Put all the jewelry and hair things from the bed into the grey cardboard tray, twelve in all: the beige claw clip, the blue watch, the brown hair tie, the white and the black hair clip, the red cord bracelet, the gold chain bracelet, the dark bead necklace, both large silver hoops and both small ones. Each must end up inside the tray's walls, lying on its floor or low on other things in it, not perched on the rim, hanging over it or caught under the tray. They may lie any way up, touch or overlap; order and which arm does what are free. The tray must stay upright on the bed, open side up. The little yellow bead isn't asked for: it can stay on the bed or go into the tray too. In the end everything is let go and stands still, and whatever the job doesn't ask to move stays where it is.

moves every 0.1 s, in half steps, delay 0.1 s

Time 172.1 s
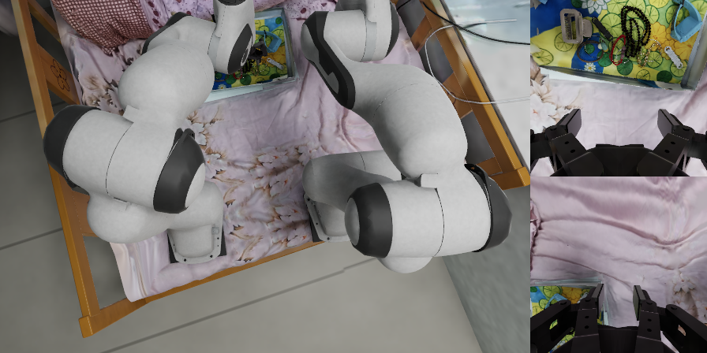C581 R545738368499600500511500401034e555633256 L480757367501600500595500531085e450629273

hold
hold
hold
hold
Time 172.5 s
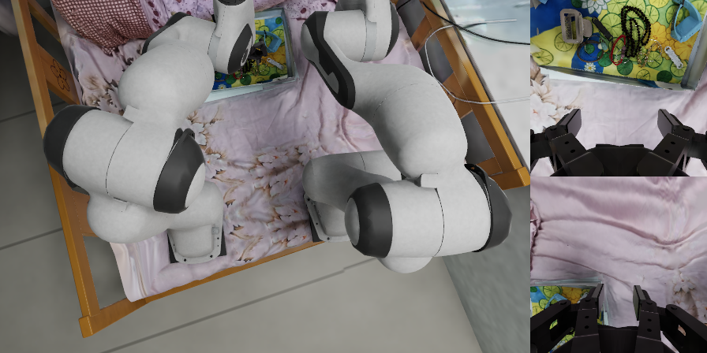C581 R545738368499600500511500401034e555633256 L480757367501600500595500531085e450629273

hold
hold
hold
hold
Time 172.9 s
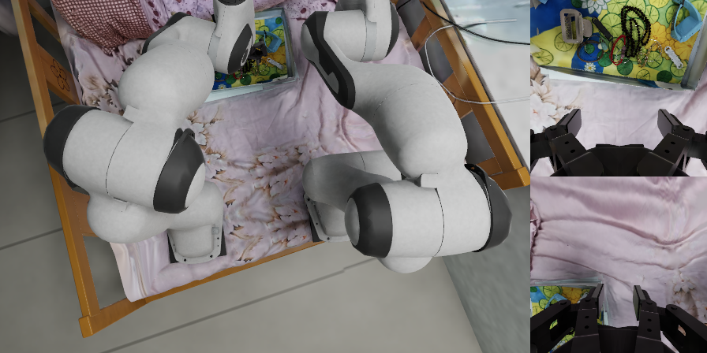C581 R545738368499600500511500401034e555633256 L480757367501600500595500531085e450629273

hold
hold
hold
hold
